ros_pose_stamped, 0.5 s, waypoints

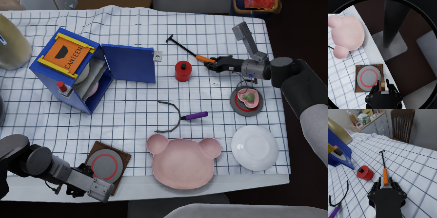R 622 -102 32, 47 67 -57, 63 -71 -31, 31. L 202 286 62, -10 -25 -96, -92 39 0, 27. Camera 116 73 856, 37 -1 -93, -1 -100 0
right_pose: {position: {x: 0.6222, y: -0.1016, z: 0.0321}, orientation: {x: -0.850, y: -0.249, z: -0.364, w: 0.289}}
right_gripper: {position: 0.0307}
left_pose: {position: {x: 0.2023, y: 0.2857, z: 0.0616}, orientation: {x: 0.549, y: -0.825, z: 0.075, w: 0.111}}
left_gripper: {position: 0.0268}

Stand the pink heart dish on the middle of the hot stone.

right_pose: {position: {x: 0.5920, y: -0.1357, z: 0.0653}, orientation: {x: -0.844, y: -0.298, z: -0.358, w: 0.266}}
right_gripper: {position: 0.0324}
left_pose: {position: {x: 0.2165, y: 0.3019, z: 0.1224}, orientation: {x: 0.570, y: -0.807, z: 0.101, w: 0.119}}
left_gripper: {position: 0.0293}
